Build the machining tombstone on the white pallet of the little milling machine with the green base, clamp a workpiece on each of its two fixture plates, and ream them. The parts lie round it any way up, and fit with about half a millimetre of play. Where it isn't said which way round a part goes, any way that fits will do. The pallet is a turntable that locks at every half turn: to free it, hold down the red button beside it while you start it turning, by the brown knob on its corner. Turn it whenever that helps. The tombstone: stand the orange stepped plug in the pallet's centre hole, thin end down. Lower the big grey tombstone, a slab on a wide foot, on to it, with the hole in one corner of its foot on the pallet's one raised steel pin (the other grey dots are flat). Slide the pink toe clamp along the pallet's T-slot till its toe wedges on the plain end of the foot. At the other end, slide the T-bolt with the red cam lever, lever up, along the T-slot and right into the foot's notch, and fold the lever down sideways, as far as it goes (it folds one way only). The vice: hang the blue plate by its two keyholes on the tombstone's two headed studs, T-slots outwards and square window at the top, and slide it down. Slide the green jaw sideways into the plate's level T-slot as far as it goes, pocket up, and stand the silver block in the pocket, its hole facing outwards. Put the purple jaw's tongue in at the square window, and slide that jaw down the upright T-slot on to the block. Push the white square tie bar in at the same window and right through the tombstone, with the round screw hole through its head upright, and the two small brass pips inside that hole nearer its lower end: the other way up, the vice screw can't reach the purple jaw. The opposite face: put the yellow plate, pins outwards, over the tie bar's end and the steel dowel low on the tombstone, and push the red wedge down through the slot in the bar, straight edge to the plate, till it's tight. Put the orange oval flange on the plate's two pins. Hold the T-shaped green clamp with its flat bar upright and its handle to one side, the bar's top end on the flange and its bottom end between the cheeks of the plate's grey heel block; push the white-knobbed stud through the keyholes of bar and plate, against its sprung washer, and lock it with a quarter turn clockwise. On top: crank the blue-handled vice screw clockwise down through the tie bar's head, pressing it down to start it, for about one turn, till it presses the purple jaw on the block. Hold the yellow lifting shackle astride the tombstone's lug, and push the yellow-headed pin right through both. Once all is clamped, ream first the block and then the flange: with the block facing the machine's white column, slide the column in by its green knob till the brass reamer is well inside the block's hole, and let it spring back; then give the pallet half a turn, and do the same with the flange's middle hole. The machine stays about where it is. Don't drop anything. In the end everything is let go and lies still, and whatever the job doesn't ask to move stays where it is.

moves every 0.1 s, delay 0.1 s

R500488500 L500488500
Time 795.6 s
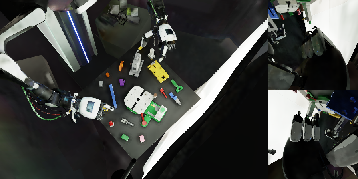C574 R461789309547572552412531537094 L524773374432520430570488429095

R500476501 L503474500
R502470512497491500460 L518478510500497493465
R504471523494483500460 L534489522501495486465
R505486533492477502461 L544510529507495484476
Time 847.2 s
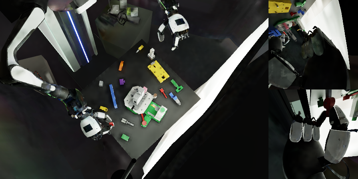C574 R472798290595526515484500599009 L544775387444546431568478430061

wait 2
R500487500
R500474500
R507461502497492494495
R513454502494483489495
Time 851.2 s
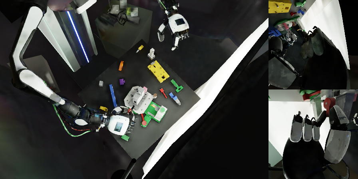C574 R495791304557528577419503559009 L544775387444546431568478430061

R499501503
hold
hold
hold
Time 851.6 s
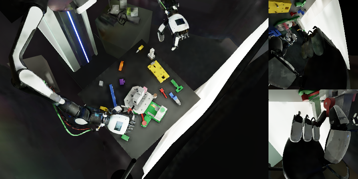C574 R495791305557527577419503559009 L544775387444546431568478430061

hold
R500501501
R501502503
R502500504
R503498504
R504499503
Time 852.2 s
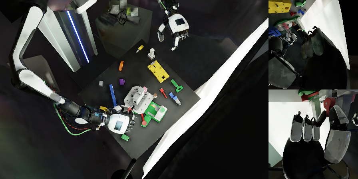C574 R495791306557528577419503559009 L544775387444546431568478430061

R504500502
R505500504
R505500507
R505499508
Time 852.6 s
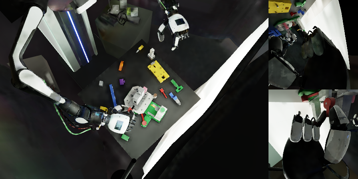C574 R495792306558529577420503559009 L544775387444546431568478430061

R505498508
R504497508
R505498508
R506500508
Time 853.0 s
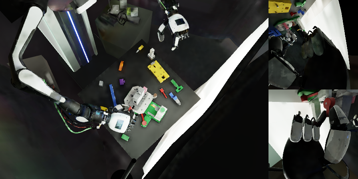C574 R496791307558530576420503560009 L544775387444546431568478430061

R506500509500499500495
R505501511
R505500511
R505499509
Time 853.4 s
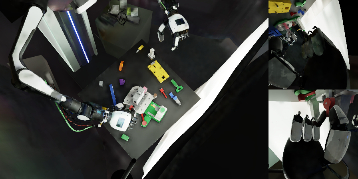C574 R497791309558529576420503559009 L544775387444546431568478430061

R506499509
R506499510
R505499510
R505499510
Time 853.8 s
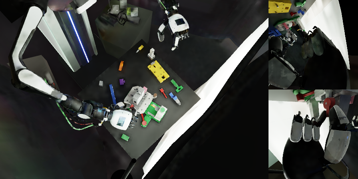C574 R498791310558531576420504560009 L544775387444546431568478430061

R505499510
R505499510
R505499510
R505499509
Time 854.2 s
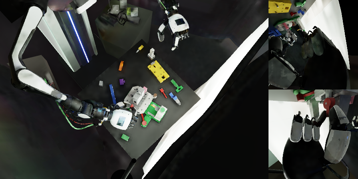C574 R498791310558531575420504560009 L544775387444546431568478430061

R505499510
R500500500500500500495
R500500500
hold
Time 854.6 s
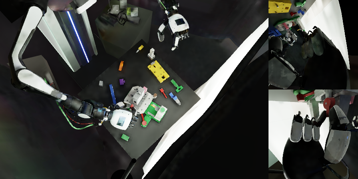C574 R498791310558531575420503560009 L544775387444546431568478430061

hold
R500501505505499500495
R499501507510498499495
R503496504506498496495
R507490502501499493495
R506493501499500493495
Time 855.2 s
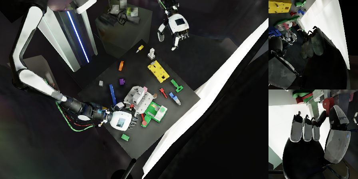C574 R498791310558525577420500560008 L544775387444546431568478430061

R505495500499500493495
R502500502500499497495
R500505503501499502495
R499505505502499504495
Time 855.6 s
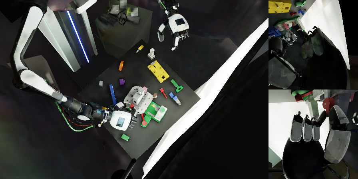C574 R498791310559524577420503560008 L544775387444546431568478430061

R498505505502499505495
R500499502501500502495
R502494501500500498495
R503495503501499496495
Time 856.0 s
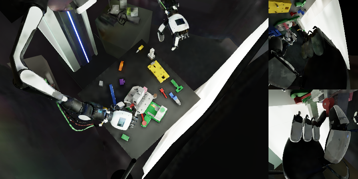C574 R498791311558523578420499560008 L544775387444546431568478430061

R503498505501499496495
R502499503499499497495
R501499501498500499495
hold
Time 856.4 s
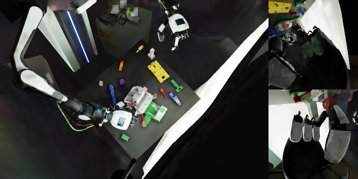C574 R498791311558523578420502560008 L544775387444546431568478430061

hold
hold
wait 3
R502499503
R504499505
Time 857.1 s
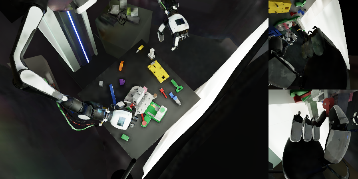C574 R498791311559524577420502560008 L544775387444546431568478430061

R505499507
R505498509501498500495
R500500500500500500495
R500500500
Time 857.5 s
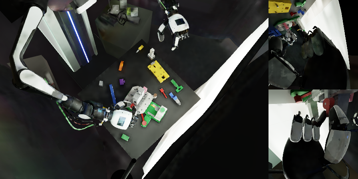C574 R498791311559525577420502560008 L544775387444546431568478430061

hold
hold
hold
R503498509507498499495
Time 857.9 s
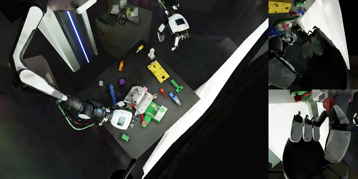C574 R498791311559526577420502560008 L544775387444546431568478430061

R506497517513497499495
R509492512508498495495
R511488508502499491495
R509492507500499492495
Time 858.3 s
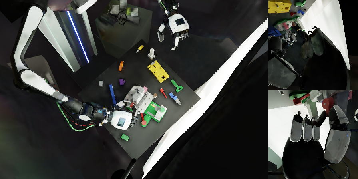C574 R499791312559520579420499560008 L544775387444546431568478430061

R508496507500499494495
R505502509502498499495
R502507512503497504495
R502505513504497504495
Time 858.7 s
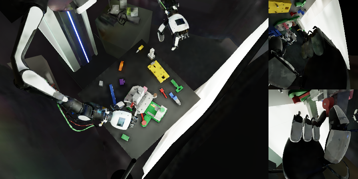C574 R499791312559519579420501560008 L544775387444546431568478430061

R503502513504498503495
R505496512503498499495
R508489510502499495495
R508493512502498495495
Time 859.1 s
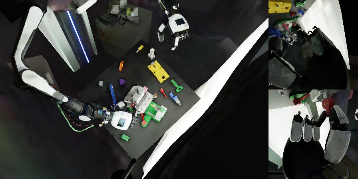C574 R499791312559518579420497560008 L544775387444546431568478430061

R507498515503497495495
R507497514503497496495
R506498511502498498495
R505498509500499499495
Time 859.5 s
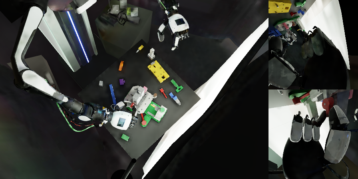C574 R499791312559518579420499560008 L544775387444546431568478430061

R504498507499499500495
R503499504498499501495
R502499503498499501495
R503499504
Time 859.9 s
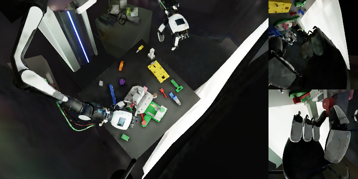C574 R499791312559520578420500560008 L544775387444546431568478430061

R503499504
R502499504
R503499504
R503499504
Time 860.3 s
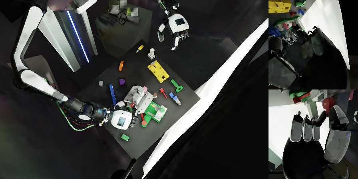C574 R499791312559521578420500560008 L544775387444546431568478430061

R503499504
R503499504
R503499504
R503499505
R504500506
R505500509
R506500511
R506500511
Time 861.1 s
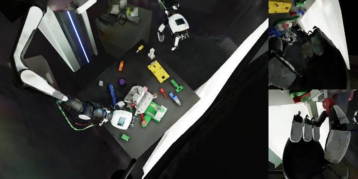C574 R499791312559522578420500560008 L544775387444546431568478430061

R506500511
R500500500500500500495
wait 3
R500500500
R498500497
R498500497
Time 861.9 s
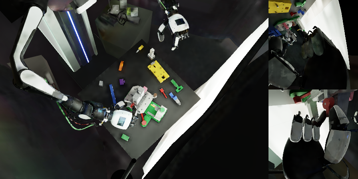C574 R499791312559522578420500560008 L544775387444546431568478430061

R499500498
R499500498
R499500497
R499500497
R499500497
R499500497
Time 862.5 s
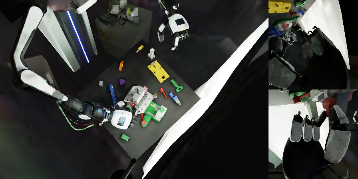C574 R499791312558522578420500560008 L544775387444546431568478430061

R499500498
R499500498
R499500498
R499500498
R499500498
R499500498
R499500498
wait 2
R501500501502501500495
R503500504504503500495
R503500505504503500495
R504500506
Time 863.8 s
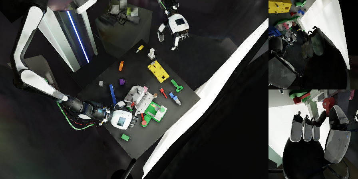C574 R499791312561520577422499562008 L544775387444546431568478430061

R504500506
R503500506
R502500505
R502500505
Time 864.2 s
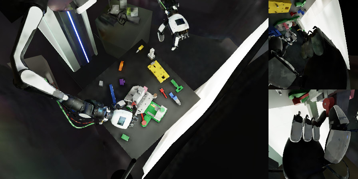C574 R500791313562519576422498563008 L544775387444546431568478430061

R502500504
R502500504
R502500505
R502499504
R502500504
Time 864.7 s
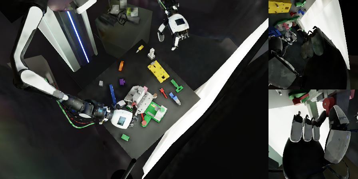C574 R500791313562519576422498563008 L544775387444546431568478430061

R502500504
R502500503
R501500503
R501500503
R501500503
R501500503
R501500503
R500500500
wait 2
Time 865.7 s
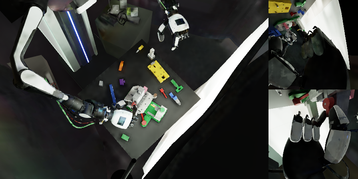C574 R500791313561519577422498563008 L544775387444546431568478430061

hold
hold
R500500500500501500530
R500500500500501500530
R500500501500500500522
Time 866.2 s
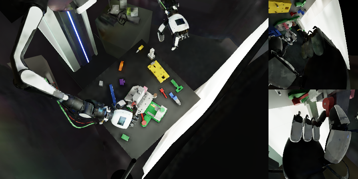C574 R500791314562518577422498563014 L544775387444546431568478430061

R496503494498500502514
R496503494498501502509
R497502494498501501507
R498500495500501501506
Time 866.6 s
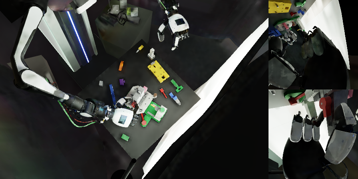C574 R501791315561518577422499562027 L544775387444546431568478430061

R498500495500501501505
R498500495499501500505
R499500497499500500505
R499500498500500500505
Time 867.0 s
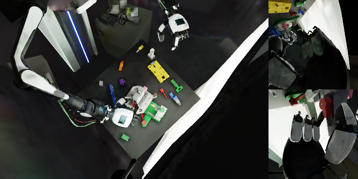C574 R501791315561518577422498562028 L544775387444546431568478430061

R500500499500500500505
R500500499500500500505
R497500501500500500496
R494501502
